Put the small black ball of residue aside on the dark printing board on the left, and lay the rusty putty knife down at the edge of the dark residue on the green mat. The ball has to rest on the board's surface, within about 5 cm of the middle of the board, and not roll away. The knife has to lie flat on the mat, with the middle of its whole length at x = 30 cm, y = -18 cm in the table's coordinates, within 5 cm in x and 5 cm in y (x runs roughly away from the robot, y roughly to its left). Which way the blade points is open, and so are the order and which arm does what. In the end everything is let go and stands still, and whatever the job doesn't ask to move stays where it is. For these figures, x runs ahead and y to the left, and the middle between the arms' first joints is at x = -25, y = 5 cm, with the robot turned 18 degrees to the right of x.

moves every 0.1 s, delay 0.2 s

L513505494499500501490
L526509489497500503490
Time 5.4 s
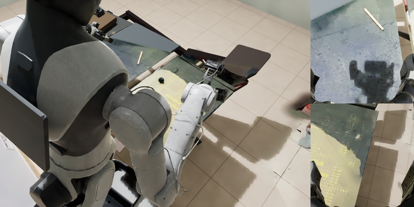C552 R564700426541558570587498451121e503696319 L440698518559560553566502425120e373689417

L524505490498501502493
L524504491499501501488
L527508488497500502489
L532509485497500503493
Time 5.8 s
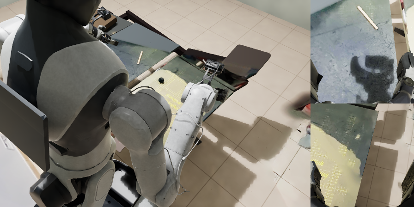C552 R564700426541558570587498451121e503696319 L447701515557564552566502425109e377690418

L532509487497500503488
L534511486496501503489e511501508
L534511486497501503493e511500509
L522507491
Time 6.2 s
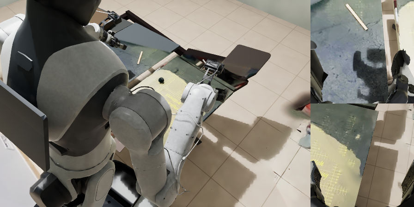C552 R564700426541558570587498451121e503696319 L459705510554569549567502425094e383691418

L523508490498501502489
L527511488497500503489
L534512484496500503494
L522508490
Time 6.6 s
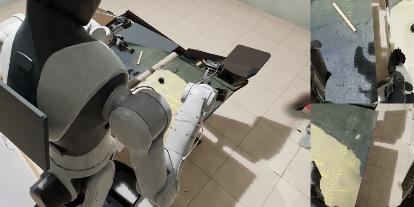C552 R564700426541558570587498451121e503696319 L468709505551572547566502425084e387691421

L523508491498501501489
L527512490497500503489e515498508
L534513485496500503493e520498508
L522508491
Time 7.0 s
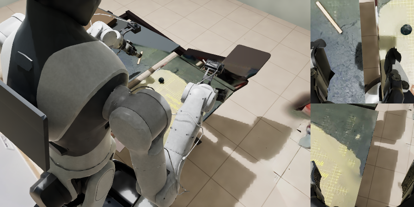C552 R564700426541558570587498451121e503696319 L478714501548576544567501426074e394691422

L522509490498501502493
L525514490498500503493
L532515485497501503500
L521510491497500502500
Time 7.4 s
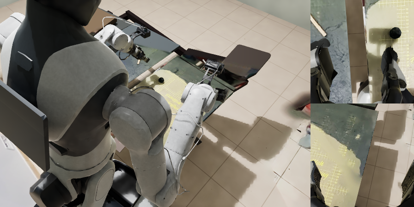C552 R564700426541558570587498451121e503696319 L488719497545579542567501426066e401691424

L521511491497500502500
L524516490497500504500
L528518487497501504500
L520511492
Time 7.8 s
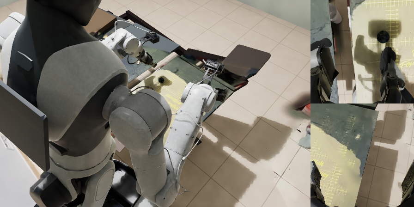C552 R564700426541558570587498451121e503696319 L498724492541583538567501426064e408689424

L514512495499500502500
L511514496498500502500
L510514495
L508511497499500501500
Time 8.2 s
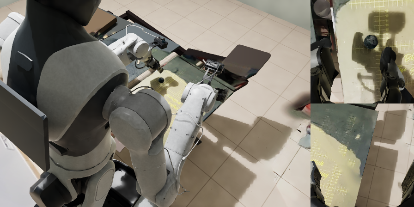C552 R564700426541558570587498451121e503696319 L505729490539585536567501426064e415688425

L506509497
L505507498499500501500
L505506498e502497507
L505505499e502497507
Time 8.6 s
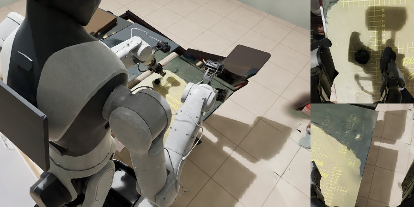C552 R564700426541558570587498451121e503696319 L508735488537586534567501425064e418687425

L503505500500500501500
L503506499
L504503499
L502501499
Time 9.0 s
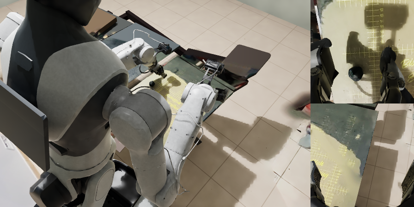C552 R564700426541558570587498451121e503696319 L509737487536587533567501426064e418686426

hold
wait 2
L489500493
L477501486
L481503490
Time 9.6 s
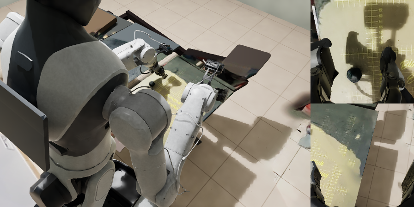C552 R564700426541558570587498451121e503696319 L510737487536587533567501426064e418686426

L486509492
L486511492500500501500
L484515491
L491508495
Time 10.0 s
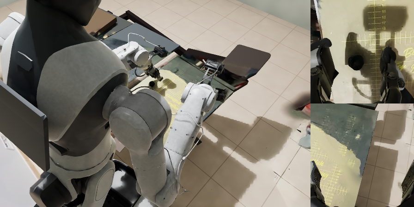C552 R564700426541558570587498451121e503696319 L503739483536587533567501426064e412689422

L495508497
L497509499
L496512498
L496511498
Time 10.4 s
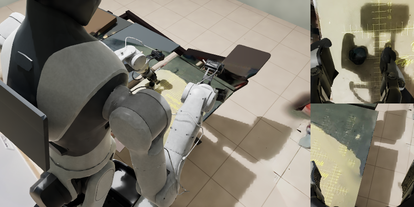C552 R564700426541558570587498451121e503696319 L500743481536587533567501426064e409690420

L497510498
L498509499
L497509498
L497508498
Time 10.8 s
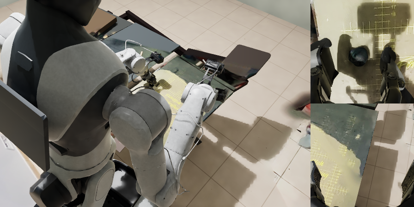C552 R564700426541558570587498451121e503696319 L499746481536587534567501426064e409691419

L498506498499500500460
L499503499499500500460
L498502500500500500460
L499501500500500500469
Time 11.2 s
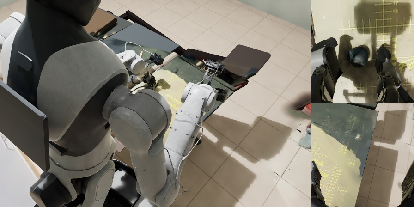C552 R564700426541558570587498451121e503696319 L499748480536587533567501426041e408691419

L498501500500500501480
L499501500500500501481
L500500500500500500481
hold
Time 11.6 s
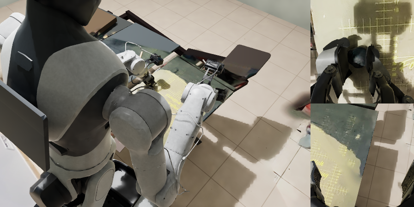C552 R564700426541558570587498451121e503696319 L499749480535588533567501426021e408691419

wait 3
L497489503
L494479507
L487474517500498499490
L481475524500497499490
L478480528501496500490
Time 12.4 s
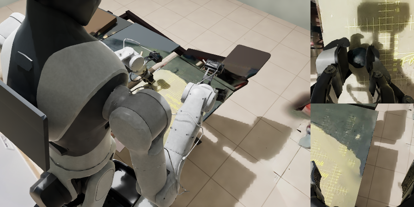C552 R564700426541558570587498451121e503696319 L497745481535588533567501426021e407691420

L478485528501497500490
L479488526500497500490
L477490528501497500490
L477491528501497499490
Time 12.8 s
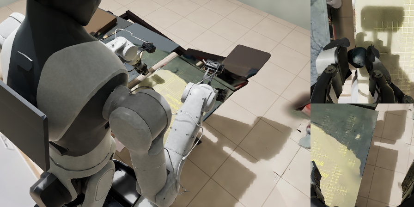C552 R564700426541558570587498451121e503696319 L488737492533588534570501429021e403690424

L475493529500496500490
L485495518
L485497518
L480499522500498500490
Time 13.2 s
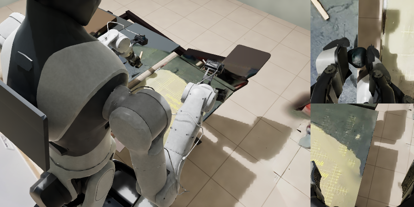C552 R564700426541558570587498451121e503696319 L479734501532588536573501432021e400690428

L473498530501496500490
L485499518
L484501518500498500490e491496511
L480502523499497500490e489494514
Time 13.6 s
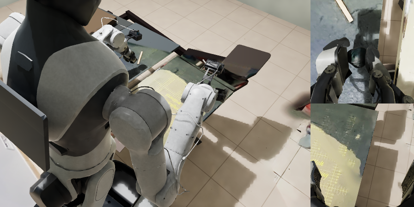C552 R564700426541558570587498451121e503696319 L472733510532588537575501434021e397689431

L473502530500496501490
L485500518
L485503518500498500490
L481505523500498499490
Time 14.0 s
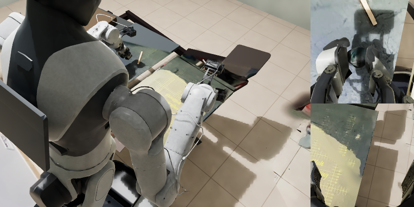C552 R564700426541558570587498451121e503696319 L463734519530588538577501437021e393687436

L473507528500496500490
L475509527500497500490
L478511525500497500490
L482510520500497500490
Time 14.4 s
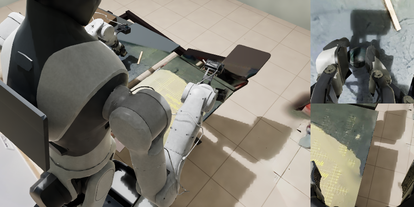C552 R564700426541558570587498451121e503696319 L456737528529587539579500439021e391685439

L487511514
L490512511
L491511509
L493508507
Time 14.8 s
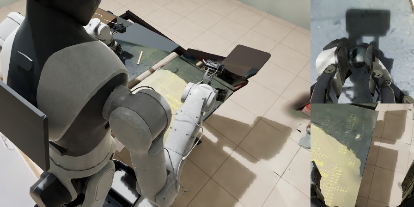C552 R564700426541558570587498451121e503696319 L449741535528587540581501441021e391683442

L496505505
L498505503
L499505503
L498507502
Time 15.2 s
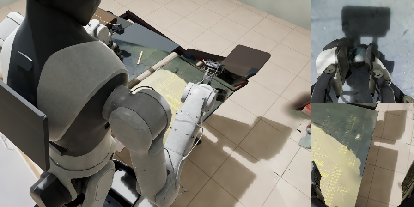C552 R564700426541558570587498451121e503696319 L447744538528587540581501441021e391682444

L499507502
L498507501
L499505501
L500503500
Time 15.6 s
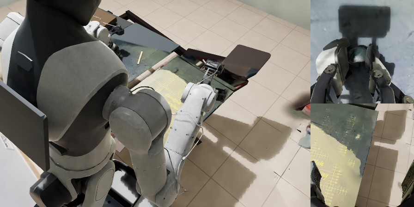C552 R564700426541558570587498451121e503696319 L446747538528587540581500441021e391682444

hold
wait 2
L500500500500500501530
L500500500500500501530
L500500500500500500524
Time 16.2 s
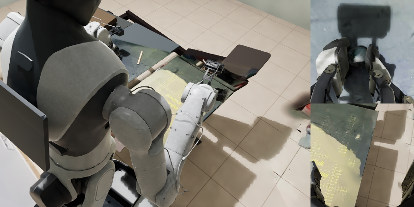C552 R564700426541558570587498451121e503696319 L446748539528587540581501441023e391682444

L500500500500500500506
hold
hold
hold
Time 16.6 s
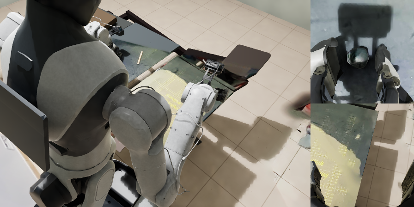C552 R564700426541558570587498451121e503696319 L446748539528587540581501441049e391682444

L499488498
L497476496
L494465494
L491461491
L488456486
L485453482
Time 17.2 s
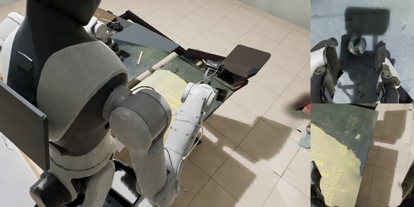C552 R564700426541558570587498451121e503696319 L444738536528588539581501441049e388683443

L490471489
L497491498
hold
hold
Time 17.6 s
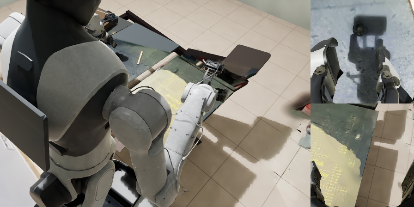C552 R564700426541558570587498451121e503695319 L440724531528587540581501441049e382684440

hold
R486505499497495500490
R472509497495489500490
R465512496494487500485
R465513495493487500490
R472510496495490501494
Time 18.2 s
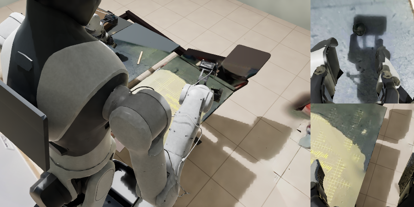C552 R557702426535561571591496459110e504695316 L440724531528587540581501441049e382684440

R473510496495490501489
R468512496494487500490
R472510496495489500494
R472511496495490500490
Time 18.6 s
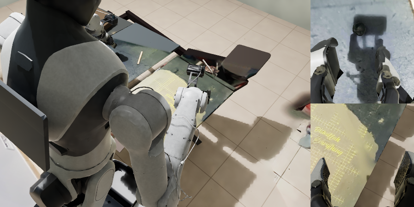C552 R547706424524566571596494473099e504694312 L440724531528587540581501441049e382684440

R468513496494488500491e511494491
R472511496494489500494e513494492
R473511495494489500490
R468512497494488500490
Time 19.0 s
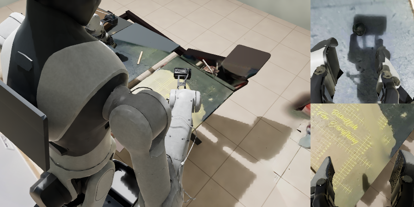C552 R534711423512571569599493490085e506692309 L440724531528587540581501441049e382684440

R473511498495490500494
R474511497495489500490e513496498
R470513496494488500491e516495499
R475512497495490500494
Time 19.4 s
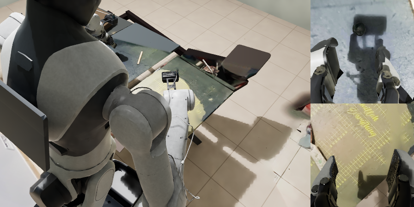C552 R521716421501578563599493507073e509691308 L440724531528587540581501441049e382684440

R474513497495489500500
R471517496494487500500
R475514497495490500500e513497505
R477515498495490500500e516497506
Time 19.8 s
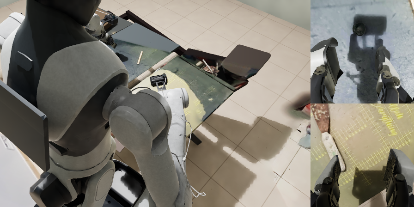C552 R512721420493582557597494522066e513690308 L440724531528587540581501441049e382684440

R477517497495489500500
R479517497495490500500
R488510499497494500500
R492509500498495500500e512497505
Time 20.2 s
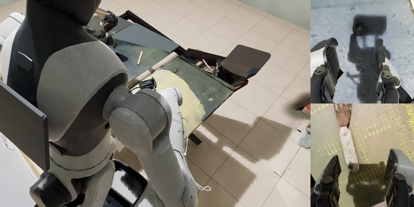C552 R500728418483586548592497539066e517690311 L440724531528587540581501441049e382684440

R493511499498495500500e515495505
R495512499498495500500
R496510500498496500500
R497508500498497500500
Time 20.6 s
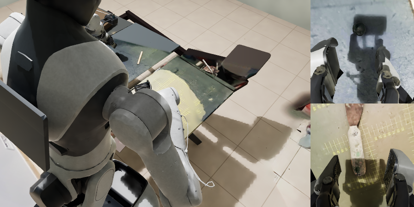C552 R496733418479588544589498546066e520689314 L440724531528587540581501441049e382684440

R496506500499497500500e510497505
R496506500499497500500e512496505
R498507500499497499500
R497506500499497500500
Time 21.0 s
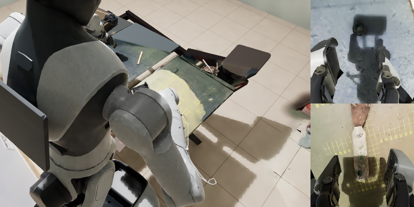C552 R494736417477588541587500550066e522689315 L440724531528587540581501441049e382684440

R498504500
hold
Re506497502
Re506497502
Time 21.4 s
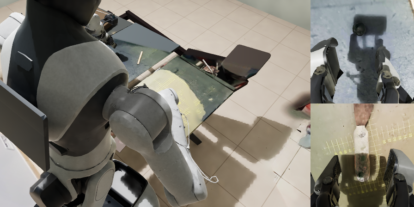C552 R494738417476589539585500552066e524688316 L440724531528587540581501441049e382684440

hold
hold
hold
R499509499499501500500
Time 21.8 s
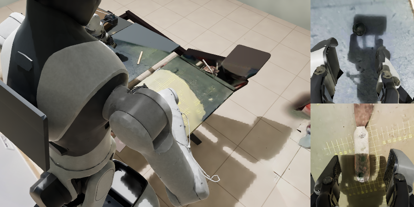C552 R493738417476589539585500553066e525688316 L440724531528587540581501441049e382684440

R499516498
R499517497
R498511497
R499509498
R499509499500501500500
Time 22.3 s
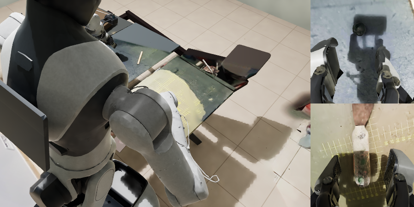C552 R494742417476589539586500552066e525688316 L440724531528587540581501441049e382684440

R499509499
R498508499e503498500
R498508499e504498500
R500508499
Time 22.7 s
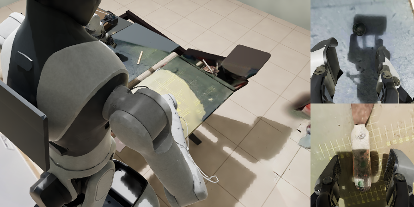C552 R494746417477589539586500551066e524688316 L440724531528587540581501441049e382684440

R501507499
R501504499
R500502499500500500460
R500501499500500500460
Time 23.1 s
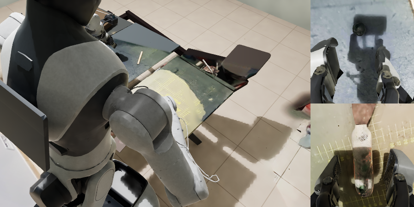C552 R493749417477589539586500551066e525688316 L440724531528587540581501441049e382684440

R500501499500500500460
R500501499500500500467
R500501499499500500470
R500501499499500500470
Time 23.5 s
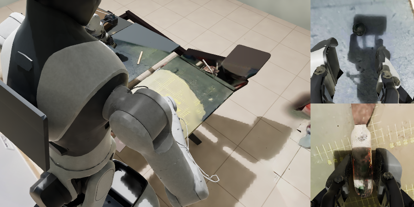C552 R493749417477589539586500551031e525688316 L440724531528587540581501441049e382684440

R500501499500500500470
hold
hold
hold
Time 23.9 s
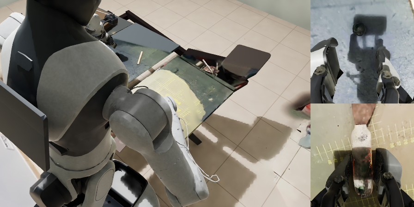C552 R493749417476589539586500551031e525688316 L440724531528587540581501441049e382684440

hold
R502491502
R505480505
R513473516501504499490
R520473525501507499490
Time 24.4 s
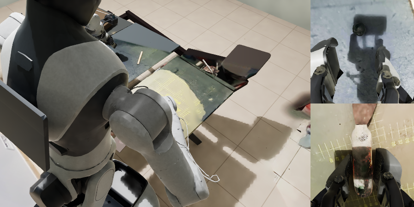C552 R493749416476589538586501551031e525688316 L440724531528587540581501441049e382684440

R522477529501508500490
R524482531502508500490
R521486527501507500490e510498521
R522489526501507500490e512496522
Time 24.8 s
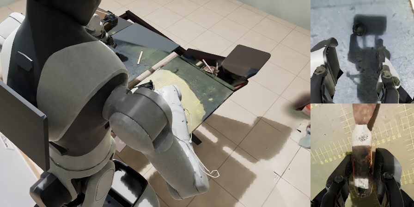C552 R501739425480590540590501543031e526688323 L440724531528587540581501441049e382684440

R525491528501507499490
R524492529501507499490
R523492530501507500490
R525494530501508500490e509494526
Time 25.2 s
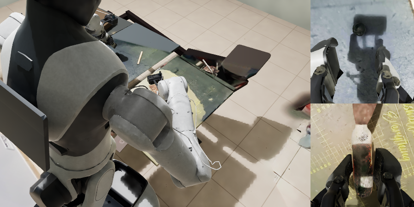C552 R510736435485590542594500534031e529688331 L440724531528587540581501441049e382684440

R525495530501508500490e511492525
R525497530501507499490
R524499530501507500490
R523499529501507500490
